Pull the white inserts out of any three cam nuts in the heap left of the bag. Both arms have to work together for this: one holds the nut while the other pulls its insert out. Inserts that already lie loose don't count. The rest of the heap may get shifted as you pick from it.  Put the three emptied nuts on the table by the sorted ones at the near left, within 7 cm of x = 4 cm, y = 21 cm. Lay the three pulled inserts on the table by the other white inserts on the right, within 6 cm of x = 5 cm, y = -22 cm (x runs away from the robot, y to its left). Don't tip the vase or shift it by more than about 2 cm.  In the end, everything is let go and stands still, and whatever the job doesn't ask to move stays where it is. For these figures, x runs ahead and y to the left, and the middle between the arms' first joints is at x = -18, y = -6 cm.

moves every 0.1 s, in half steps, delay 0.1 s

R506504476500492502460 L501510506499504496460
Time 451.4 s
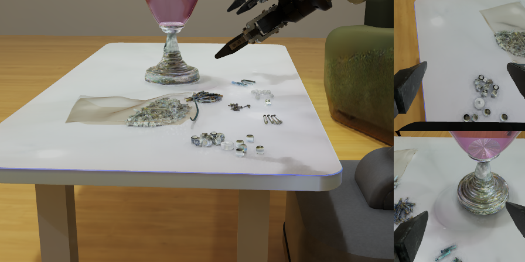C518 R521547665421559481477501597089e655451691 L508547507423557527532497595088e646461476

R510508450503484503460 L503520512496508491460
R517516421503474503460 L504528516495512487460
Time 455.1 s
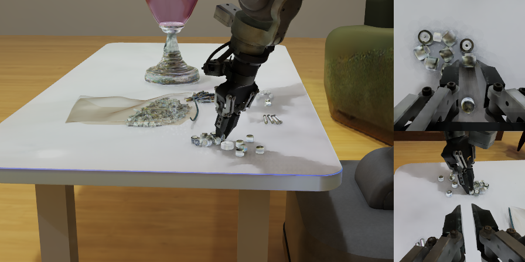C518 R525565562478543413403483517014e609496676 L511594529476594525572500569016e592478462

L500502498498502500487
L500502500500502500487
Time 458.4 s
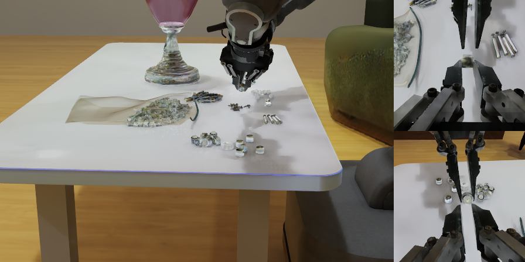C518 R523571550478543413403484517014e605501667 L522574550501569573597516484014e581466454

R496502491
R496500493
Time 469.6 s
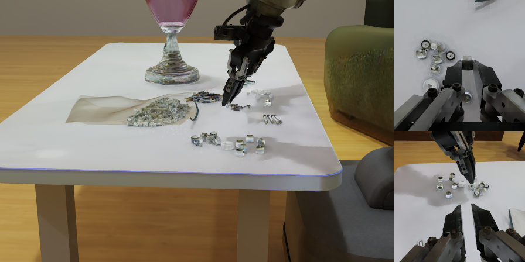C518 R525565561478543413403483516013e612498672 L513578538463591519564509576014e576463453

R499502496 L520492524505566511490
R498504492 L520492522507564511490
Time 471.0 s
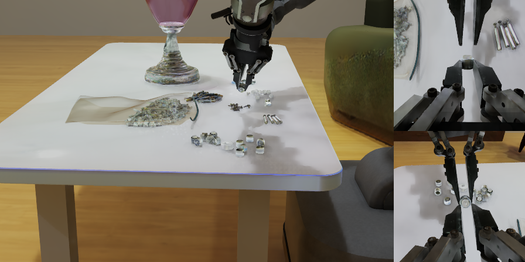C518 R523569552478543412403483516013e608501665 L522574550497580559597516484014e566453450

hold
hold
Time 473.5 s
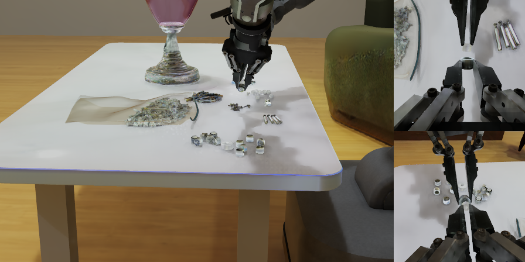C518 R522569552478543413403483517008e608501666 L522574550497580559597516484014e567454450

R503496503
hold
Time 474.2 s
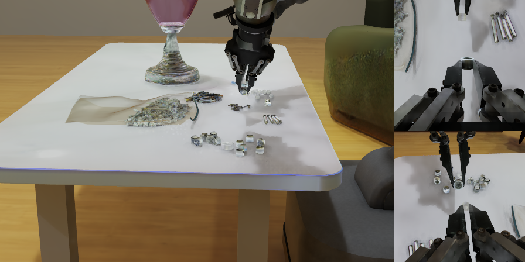C518 R524571562477553418403484517008e610498673 L524575545496586552598514484014e568452449

R517508609535504493494 L530510447472494495490
R518510619537504491494 L532512440469494493490
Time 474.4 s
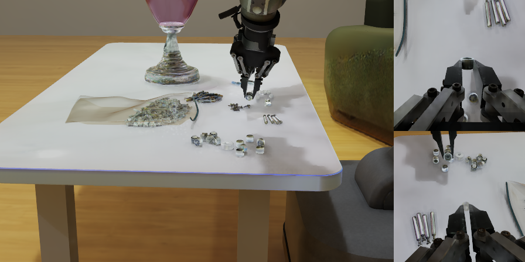C518 R526573573478564426403485516008e612494679 L527577539497591542598510485014e568451449

R519512625538506486494 L530518441469494493490
R517512626537508484494 L529524443471494493490
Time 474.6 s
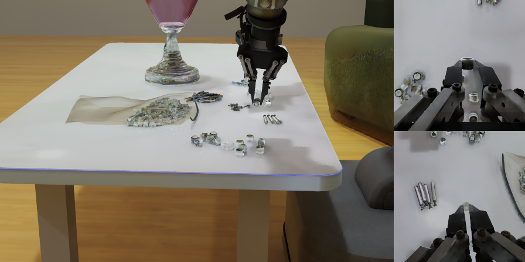C518 R527574583479572434402487516008e613491683 L530578534498594534599507486014e568450448

R516518620535508483494 L523532459478496493490
R515524616535508483494 L517540471484496496490
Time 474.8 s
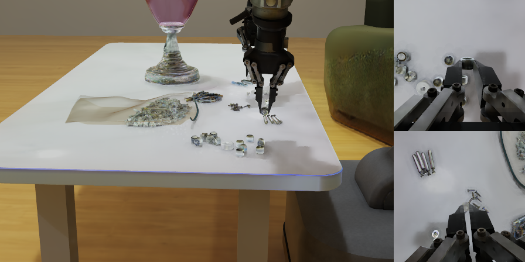C518 R529576596482582445402491518008e613487688 L532581528500597524599503488014e568451449

R510536597529508484494 L509544479489496497490
R507542577521508486494 L508546483493498498490
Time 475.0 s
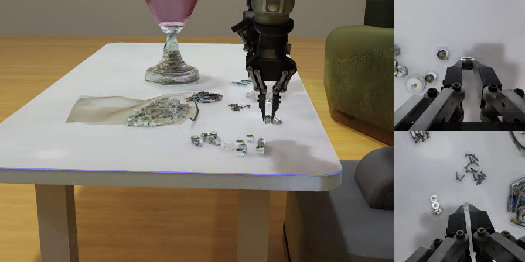C518 R531579607486589456402495520008e612485691 L534585526501598520599501489014e567453450

R506552550514504490494 L500538492e505528511
R503554530509502494494 L502532491e506524509
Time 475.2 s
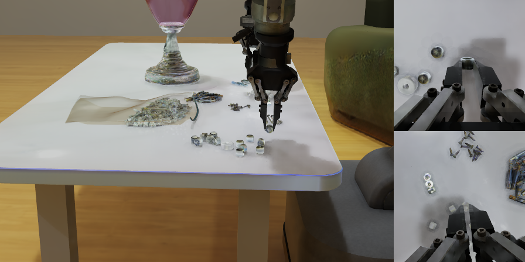C518 R532584614489592462403498523008e611485692 L534589525501598518599501490014e566456451

R502542510e504520476 L499522496
R500530500e510518475 L498516499
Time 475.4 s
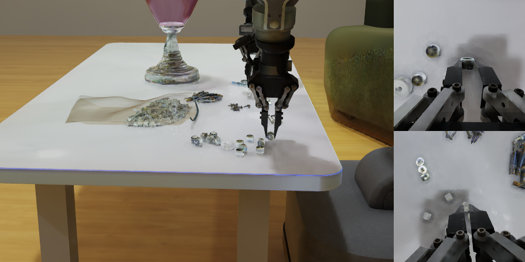C518 R532589617491593465403499523008e610486690 L535593524502598518599500490014e567458452

R501516498498502499514 L498508499498500500514
R502506501500500500506 L498504499500500500505
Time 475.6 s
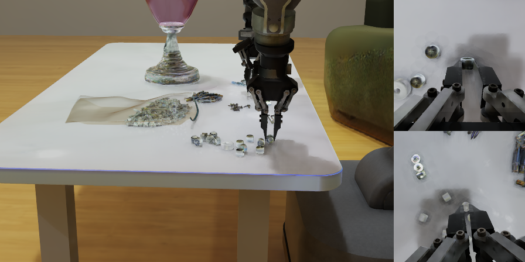C518 R532591616491593464403499523009e611488688 L535594524501598517599500490015e567459452

hold
L499502496
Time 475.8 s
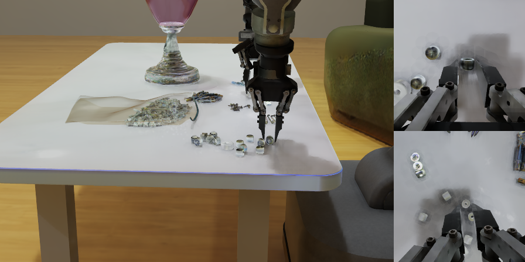C518 R532591617491593465403499523014e611488688 L534594524501598518599500490020e567459453

hold
hold
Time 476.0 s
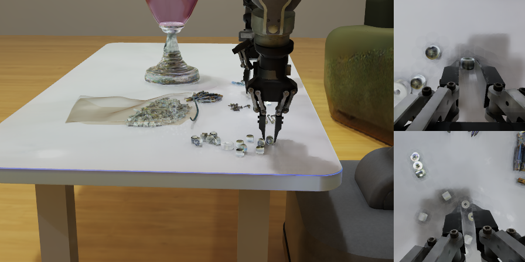C518 R532591617491593465403499523014e611488688 L534594524501598518599500490019e567459453

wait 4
R500498500 L500496498
R500494502 L500492498
R500474502 L500476500
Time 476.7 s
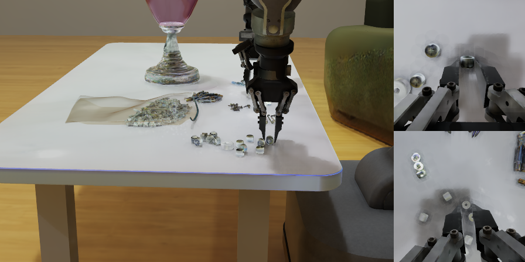C518 R532591616491593465403499523013e611487689 L535594524502598518599500490019e567458452

R500456500 L499464502
R493434473489498507500 L482450501500502502500
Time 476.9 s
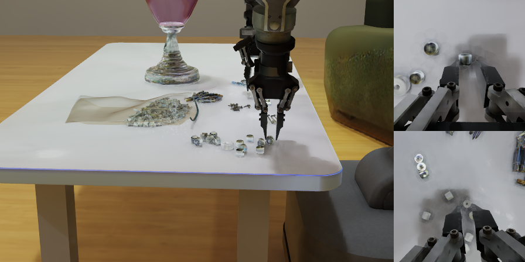C518 R532588617491593465403499523013e611487689 L535591523502598517599500490019e567457451

R491424449483494513500e529494499 L469442500502504501500
R487436415472490519500e534506481 L433456494507510502500
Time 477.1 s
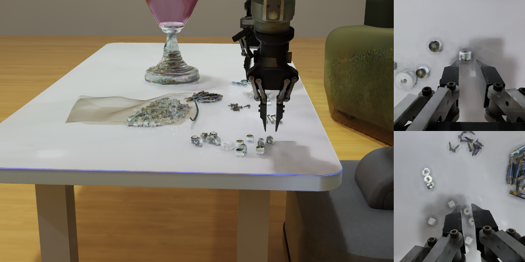C518 R532581613488591461402497522013e613486690 L534586523502598518599500489019e568454450

R483446383458488523500 L406474489510514499500
R486462371454490522500 L387490477509514502500
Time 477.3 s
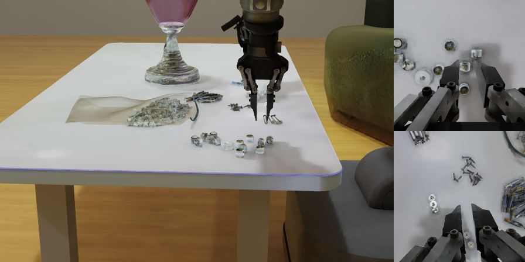C518 R529573599482582445402490517013e617487687 L525582523505597522598499483019e565452450

R485476374455492519500 L385496475509512502500
R489484381458494513500 L400502478508512500500
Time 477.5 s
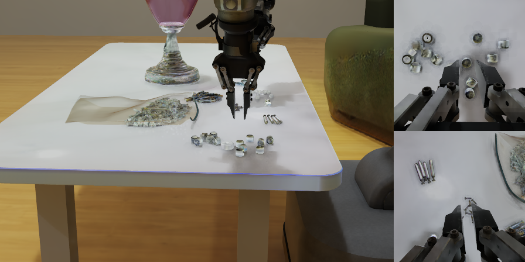C518 R528570589479573435402485515013e618489684 L517581521506597525598500479019e562453451

R489484389461494508500 L406506480506510500500e469530526
R485486409467496506500 L431518488504506499500e474534527
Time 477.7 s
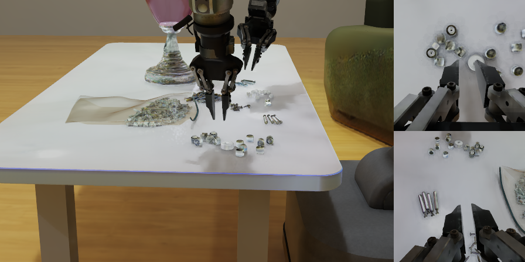C518 R527567574478558421403483515013e617494678 L506582519508596528596500473019e558456454

R487490423472498503500 L450528496504504499500
R490496445480498501500 L477530500
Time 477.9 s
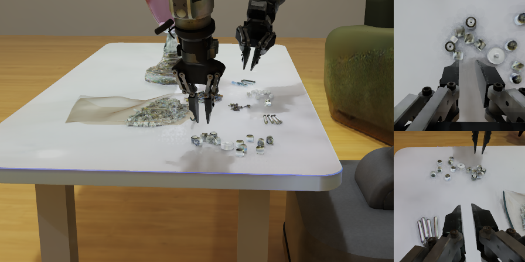C518 R526566568478551417403483516013e616496674 L502584519508595530596500472019e556458456

R492496461486498501500 L488526501
R493500481494500500500 L499516502
